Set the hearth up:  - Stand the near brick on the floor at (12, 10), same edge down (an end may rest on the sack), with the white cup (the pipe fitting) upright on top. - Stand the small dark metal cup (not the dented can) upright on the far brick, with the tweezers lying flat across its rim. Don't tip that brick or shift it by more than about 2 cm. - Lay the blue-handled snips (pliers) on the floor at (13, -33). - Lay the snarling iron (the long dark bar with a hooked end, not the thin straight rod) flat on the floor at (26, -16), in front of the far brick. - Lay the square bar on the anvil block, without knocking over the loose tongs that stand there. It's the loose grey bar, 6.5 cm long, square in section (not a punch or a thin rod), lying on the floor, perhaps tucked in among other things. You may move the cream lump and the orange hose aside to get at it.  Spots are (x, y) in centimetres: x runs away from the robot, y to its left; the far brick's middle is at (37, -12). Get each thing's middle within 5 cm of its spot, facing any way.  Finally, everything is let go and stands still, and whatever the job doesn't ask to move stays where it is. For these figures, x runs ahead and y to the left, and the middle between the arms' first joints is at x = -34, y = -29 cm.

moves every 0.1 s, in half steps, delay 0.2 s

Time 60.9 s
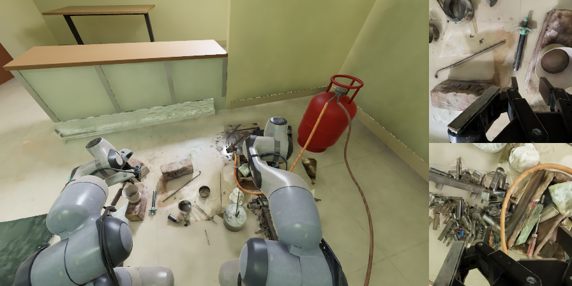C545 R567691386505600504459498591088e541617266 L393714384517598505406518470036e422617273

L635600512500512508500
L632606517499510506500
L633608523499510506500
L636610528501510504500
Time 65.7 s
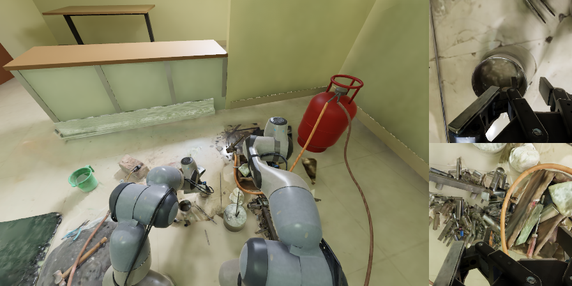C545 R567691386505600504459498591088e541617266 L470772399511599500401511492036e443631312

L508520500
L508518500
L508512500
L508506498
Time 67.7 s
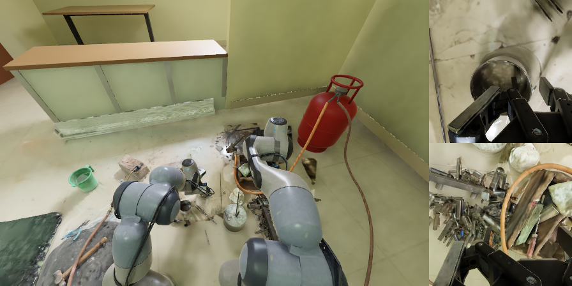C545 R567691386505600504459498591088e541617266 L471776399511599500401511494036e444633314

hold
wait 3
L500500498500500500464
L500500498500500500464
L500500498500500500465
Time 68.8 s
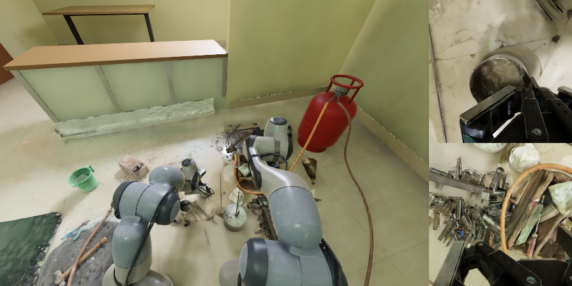C545 R567691386505600504459498591088e541617266 L471776400512599500401512494005e444633314

L499502496500500502495
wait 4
L496476499
L490452502500498502495
L469418518500492502495
L449388532498486502495
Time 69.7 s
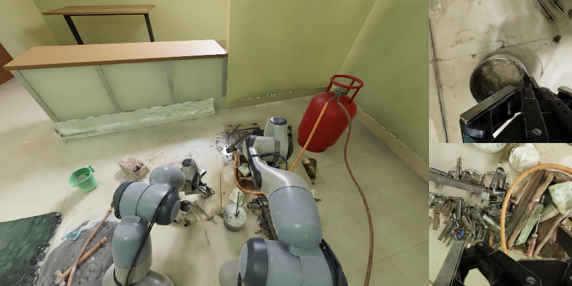C545 R567691386505600504459498591088e541617266 L472775400512599501401512494005e443632313

L425364545498482502495
L411354554498480502495
L398362561496478503495
L389376567496476503495
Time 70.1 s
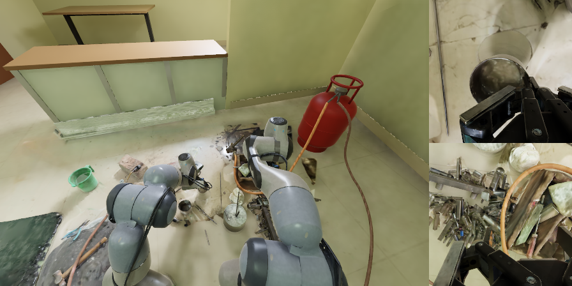C545 R567691386505600504459498591088e541617266 L465762406512599503402513488005e441630310

L395404566496478503495
L404426562497482505495
L413442556495484505495
L437460543495488505495
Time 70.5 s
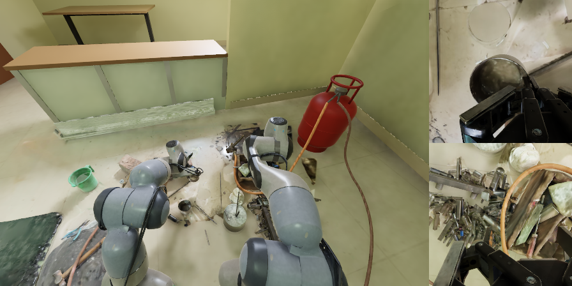C545 R567691386505600504459498591088e541617266 L449746417513599504404514477005e436627308

L436470547495488505495
L429478553495486505495
L418478561495484505495
L431480552495486505495
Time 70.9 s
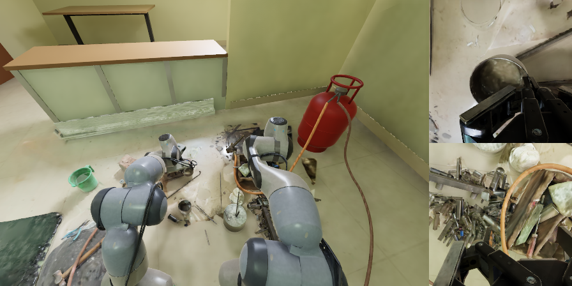C545 R567691386505600504459498591088e541617266 L440742423513599505405514472005e434629310

L429488555495486503495
L428496557495486503495
L426500558495486503495
L440500549494488501495
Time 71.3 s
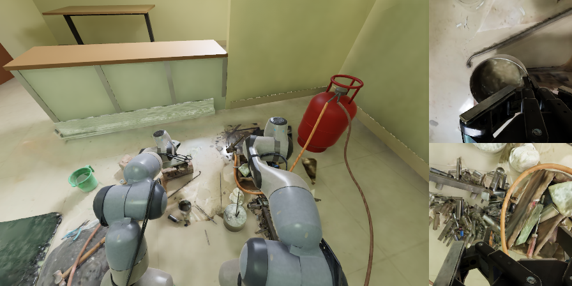C545 R567691386505600504459498591088e541617266 L432741429512599505406513468005e432632315

L449504543496488501495
L459506539496490501495
L462504534496490499495
L465502531496490499495
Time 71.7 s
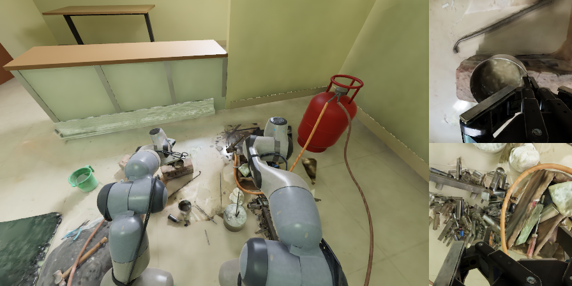C545 R567691386505600504459498591088e541617266 L424744435510599505407511464005e431636320

L472498524496490499495
L481498518498492498495
L490500512497494496495
L494502509497494496495
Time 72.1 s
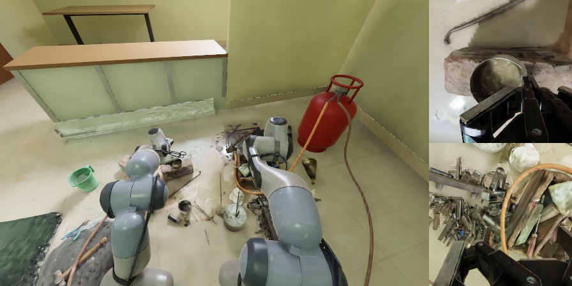C545 R567691386505600504459498591088e541617266 L420747438509599505408510462005e430639323

L494504509497494496495
L492506512497494496495
L492502512500494498495
L492500512
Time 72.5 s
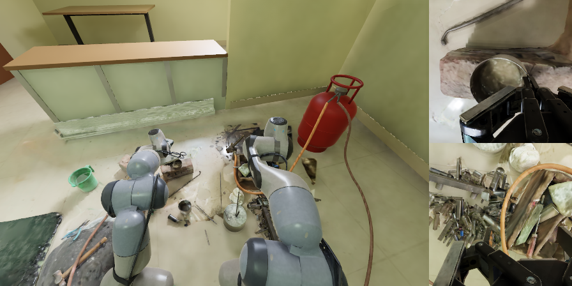C545 R567691386505600504459498591088e541617266 L420749438509599504408510462005e430640324

L492500512
L492500512
L492500512
L492500512
L494500509
L497500507
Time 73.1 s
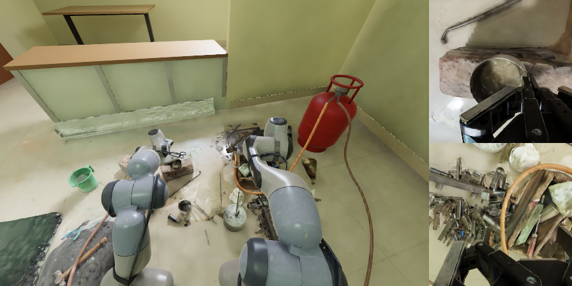C545 R567691386505600504459498591088e541617266 L419749439510599505409511461005e430640325

hold
hold
hold
L501500496
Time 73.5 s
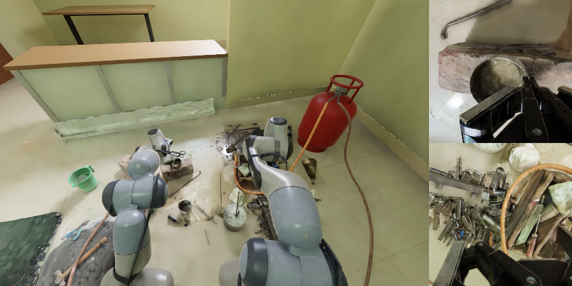C545 R567691386505600504459498591088e541617266 L419749440510599505409511460005e429641325

L501500496
L501500496
L501500496
L501500496
L501500496
L501500496
L501500496498502500529
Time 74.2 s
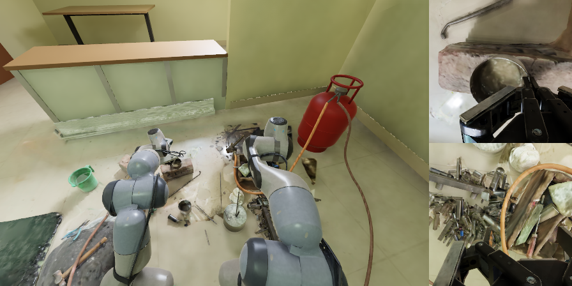C545 R567691386505600504459498591088e541617266 L419749440510599505409511460005e429641326

L501500496498502500529
L499500496498502500529
L500496500500500500518
L498492502502500500507
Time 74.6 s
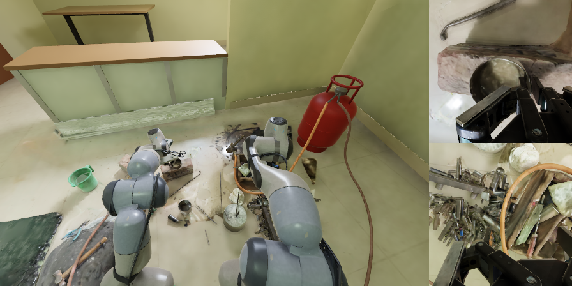C545 R567691386505600504459498591088e541617266 L419750439510599504409511459026e429641326

L500488502
L500486502
L500486502
L500486502
L500486502
L500488502
L502490500
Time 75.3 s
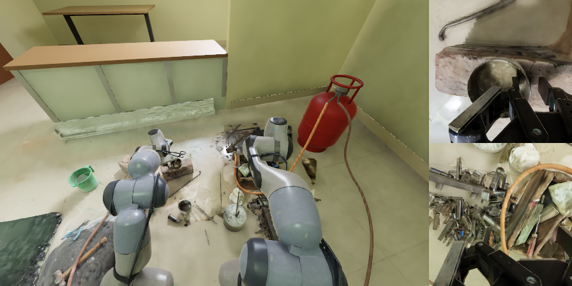C545 R567691386505600504459498591088e541617266 L419750439510599504409511459033e429642326

L500468498
L497444495
L506414478
L515392460498498500500
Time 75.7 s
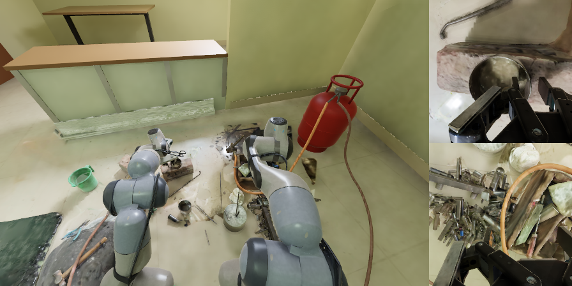C545 R567691386505600504459498591088e541617266 L419748440510599504409511459033e429641325

L548414421498492502500
L577444387497488505500
L599482354496486509500
L608502334496484511500
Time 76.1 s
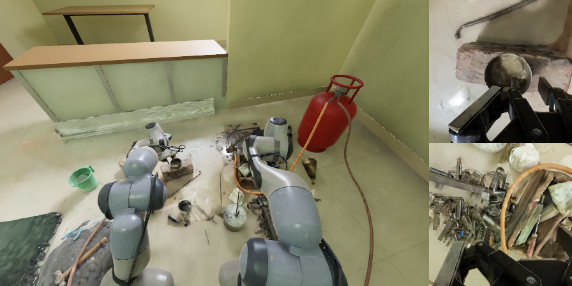C545 R567691386505600504459498591088e541617266 L426735434512599504412513455033e431634317

L607508330498484511495
L603508329500484510495
L599504331500486510494
L599504333502486510500
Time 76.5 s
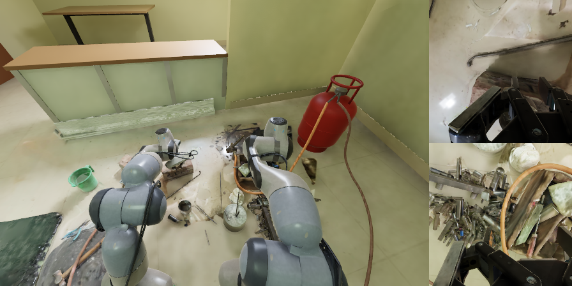C545 R567691386505600504459498591088e541617266 L444736414509600501417508445029e434625303

L600512337504486509500
L599520342504486511500
L592542347504486511500
L587558354504486511500
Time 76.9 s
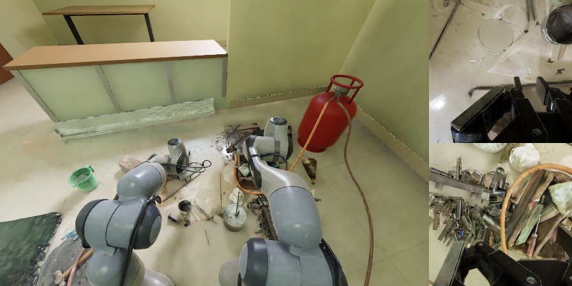C545 R567691386505600504459498591088e541617266 L460738396507600499422505438028e435620292

L577580366504486509500
L571596376504488509500
L560598392506488509500
L552596404506490509500
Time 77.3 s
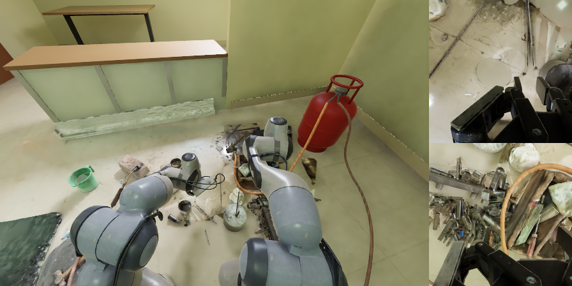C545 R567691386505600504459498591088e541617266 L477750374504600498429501429028e437619285

L542586426505494507500
L533578442504496507500
L517566464505500505500
L506558480505502505500
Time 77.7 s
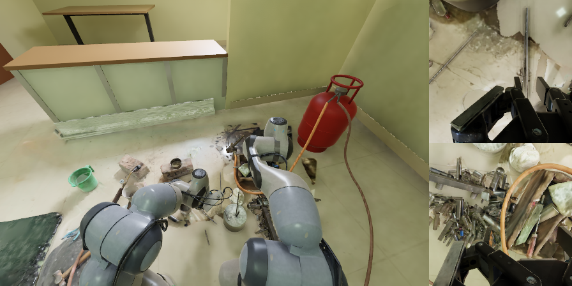C545 R567691386505600504459498591088e541617266 L484762364502600497434499425028e441620288

L498538488505504503500
L496524491505506503500
L496510493507506503500
L496504493507506503500
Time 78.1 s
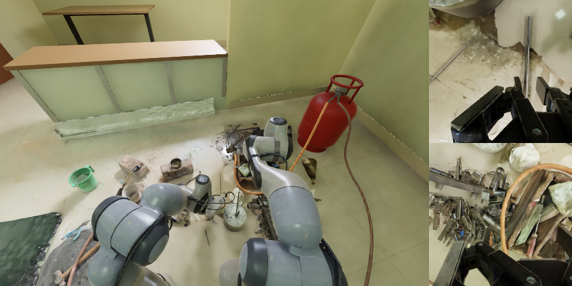C545 R567691386505600504459498591088e541617266 L485768362501600497435498424028e443621291

L496502493507506503500
L496502493507506503500
L496502493507508503500
L496502493507508503500
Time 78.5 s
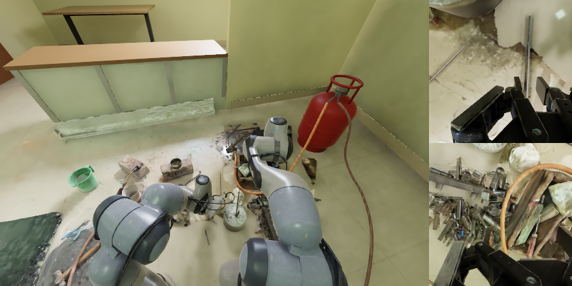C545 R567691386505600504459498591088e541617266 L485768363501600497435499424028e443621291

L496502491505506503500
L496502491505506503500
L496502491505506503500
L496502491505506503500
L496502491505506503500
L498512488505504503500
L499522486
L501534484
L501540485
L500536490
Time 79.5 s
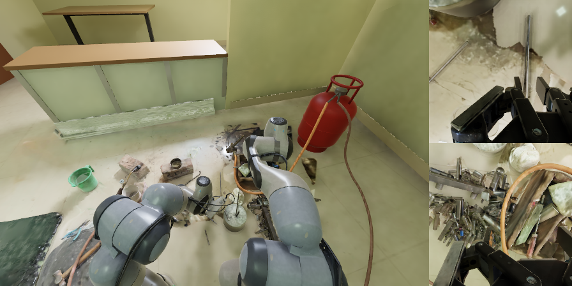C545 R567691386505600504459498591088e541617266 L485769362500600499435499424028e444621292

L501534494
L501528496
L501526496
L502524498
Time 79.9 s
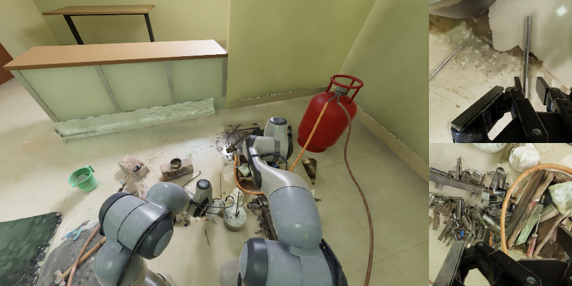C545 R567691386505600504459498591088e541617266 L485774361500600499435499424028e445623295

L502524498
L502524498
L502522498
L502516500
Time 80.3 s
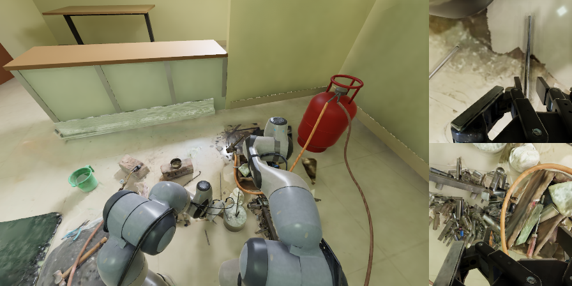C545 R567691386505600504459498591088e541617266 L485777361500600499434499424028e446624297

L500510500
L500506502
hold
hold
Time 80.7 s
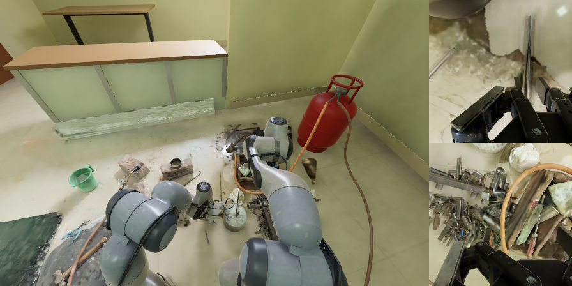C545 R567691386505600504459498591088e541617266 L485779360500600499434499424028e447625299

hold
hold
hold
hold
hold
